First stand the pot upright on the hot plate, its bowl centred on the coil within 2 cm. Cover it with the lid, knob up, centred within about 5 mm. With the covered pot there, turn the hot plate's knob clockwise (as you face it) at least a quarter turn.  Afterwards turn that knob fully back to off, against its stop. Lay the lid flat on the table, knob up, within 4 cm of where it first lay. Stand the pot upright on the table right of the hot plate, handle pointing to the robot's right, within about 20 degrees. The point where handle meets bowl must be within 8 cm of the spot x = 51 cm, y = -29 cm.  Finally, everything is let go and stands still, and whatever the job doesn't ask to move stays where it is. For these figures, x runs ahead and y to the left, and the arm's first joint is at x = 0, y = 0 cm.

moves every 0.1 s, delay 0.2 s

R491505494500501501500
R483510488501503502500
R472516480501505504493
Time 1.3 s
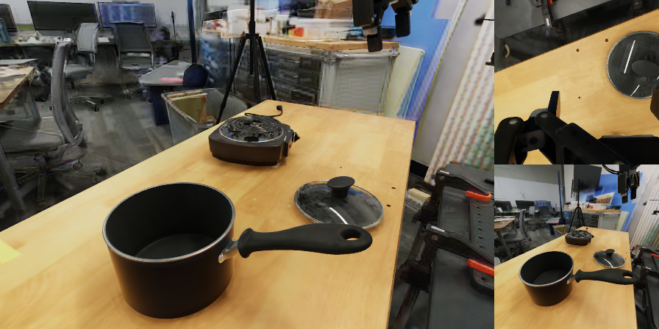C527 R562514378530595498425522437088e639407323

R464520474501506505493
R463521473501506505495
R462521473501507505495
R461521473500508505495
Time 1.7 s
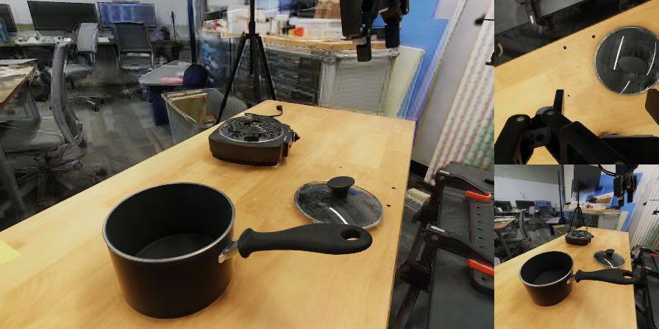C527 R554519373526596499422520440081e636407324

R460521473500508505500
R469514480500506504500
R468514480500506504495
R465514479500507504495
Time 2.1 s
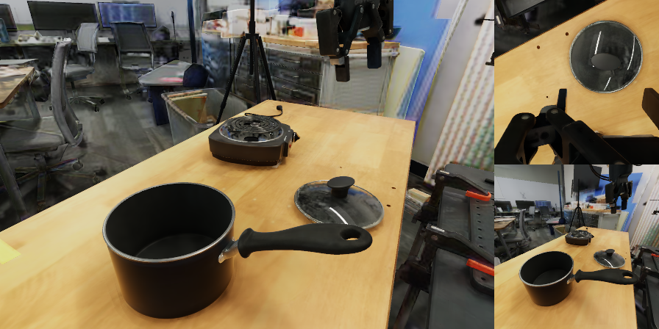C527 R544525365522598499419518445075e631407327

R460516475500508505500
R468513480500506504500
R466514479499506504495
R464515478499507504495
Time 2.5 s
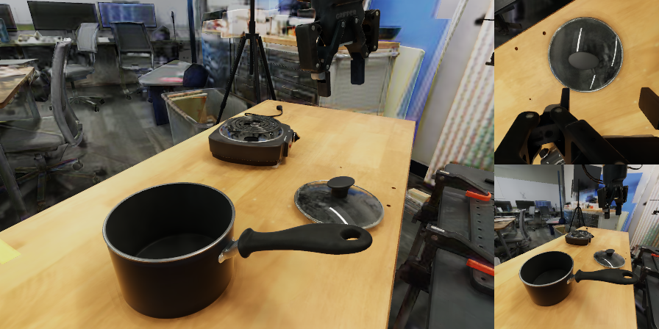C527 R536530359518598499415515449070e626408329

R459517475500508505500
R467513479499506504500
R467515479500506504495
R465516479500506504495
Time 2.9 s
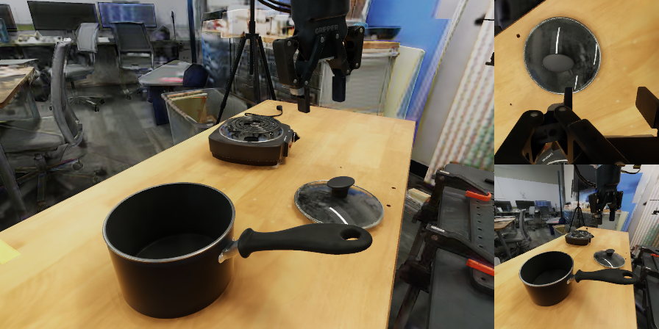C527 R527534353514599498412512453065e620409332

R460518476501507504500
R468513482501505503500
R466515482501505503495
R464516482502506504495
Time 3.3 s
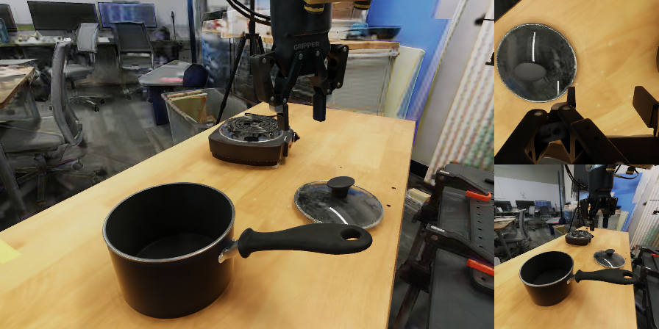C527 R519539346510599497410508458060e614410334

R459518480502506505500
R468514484502505503500
R469514484501505503496
R470513486501505503500
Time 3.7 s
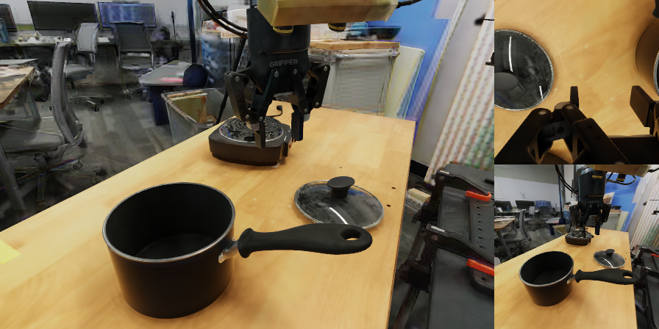C527 R511544341506600498407505463055e607413337

R470512487502505503500
R473511487502504503500
R476509489501503503500
R479508492501503503500
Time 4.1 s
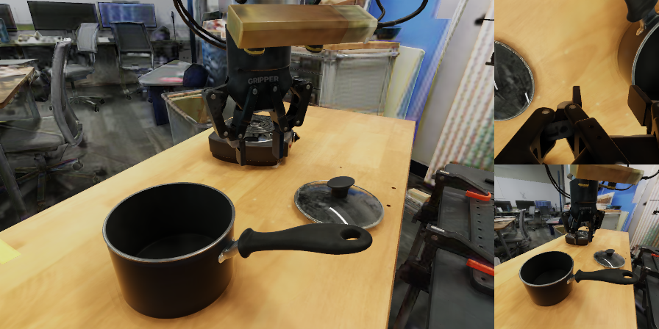C527 R504547336504600498406503466051e601415339

R482506495501503502500
R484505496502502502500
R484504496502502502500
R485504496502502502500
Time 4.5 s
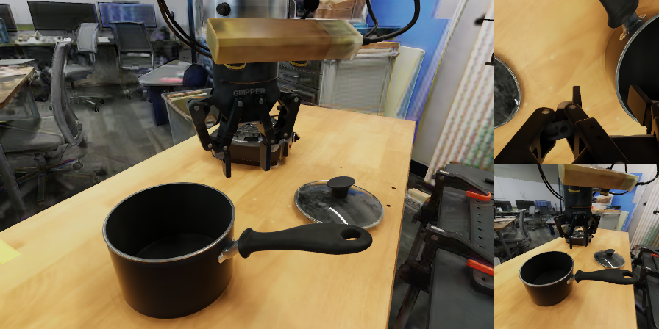C527 R500550334502600498405502468051e597417340

R485504496502502502500
R487503498
R490502501
R491501503
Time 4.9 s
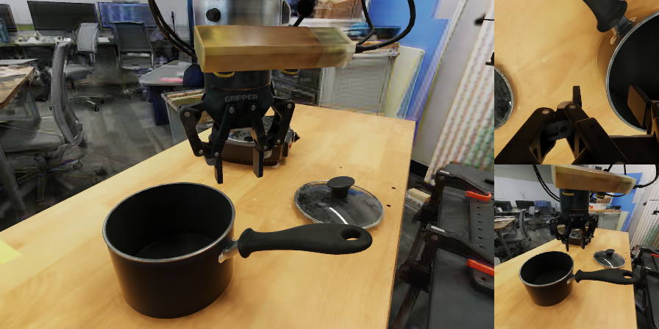C527 R498551332501600499405501469051e596418340

R493500504
R493499503
R493499503
R494500502
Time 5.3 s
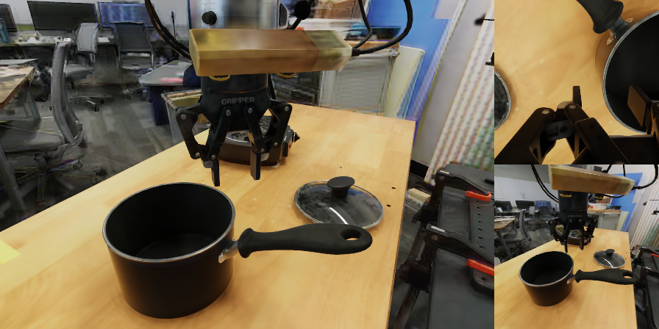C527 R497551332501600499405501469051e595419340

R496500501
R498501501
hold
hold
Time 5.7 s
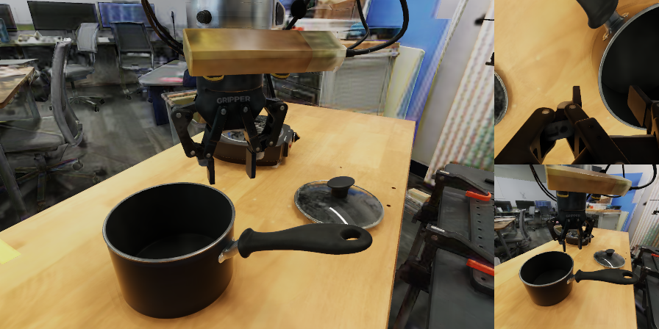C527 R496551332500600500405500470051e594419340

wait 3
R501508498500501500495
R501518497500501500495
R501526497499501500490
R502530497499500500494
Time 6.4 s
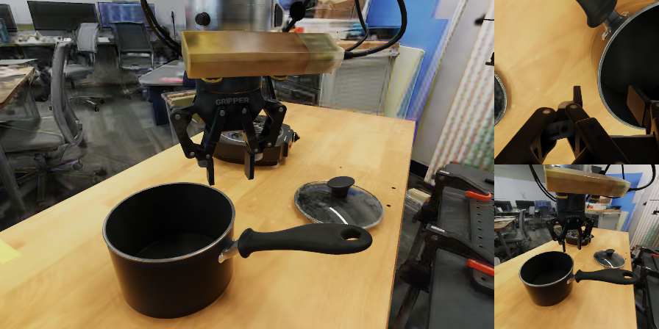C527 R496552332500600500404500471046e593420340

R502528498
R503523499
R502517499
R502512499500501500496
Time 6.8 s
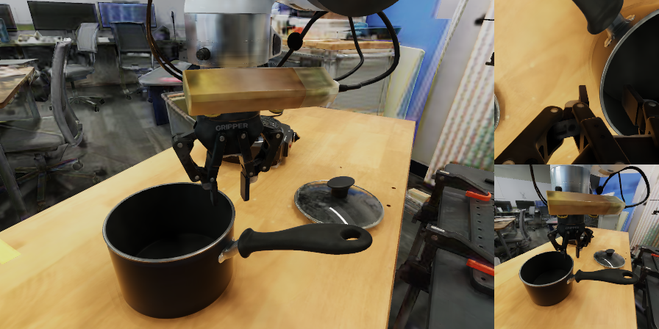C527 R496561331500600499404500470040e589423341

R502510499
R501509500
R501509500
R501510500
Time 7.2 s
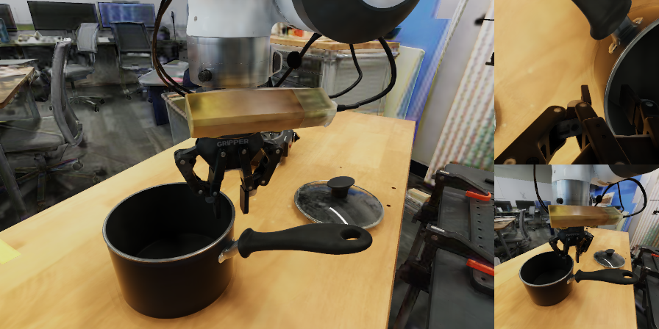C527 R496564331500600499404500471036e587425342

R501508500
R501505500
R500502500
hold
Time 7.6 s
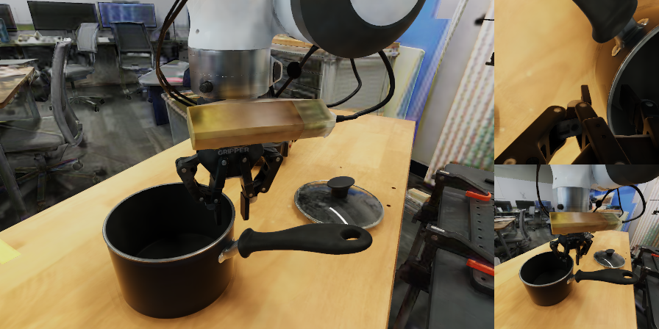C527 R496567331500600499404500471036e586426342

hold
hold
R500499501500500500465
R501499501500500500465
R501499501500500500468
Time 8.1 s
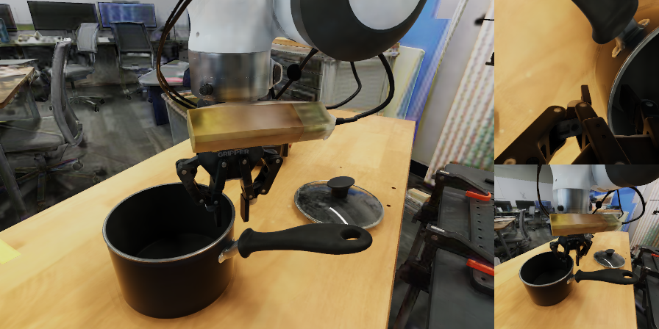C527 R496567331500600499404500471033e585426342

R501499500500500500478
R501499500500500500487
hold
hold
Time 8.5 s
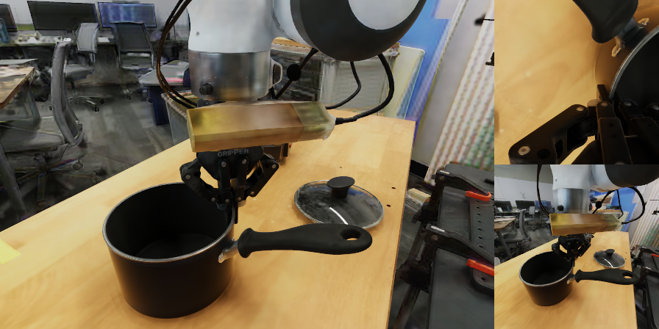C527 R496567331500600499404500471005e586425342

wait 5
R501488501500498500496
R501476502500497500496
R502464517500493499496
R503455532500489499496
R502455542499484500496
R502459546499480500496
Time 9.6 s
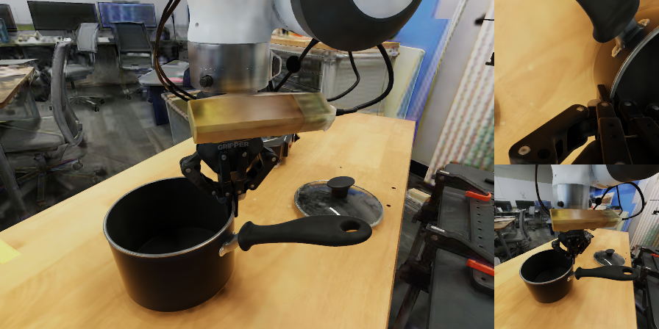C527 R496563335501600501406501467004e588424343

R502470531498483500496
R503476528498482500496
R502478527497481500496
R501479528497481499496
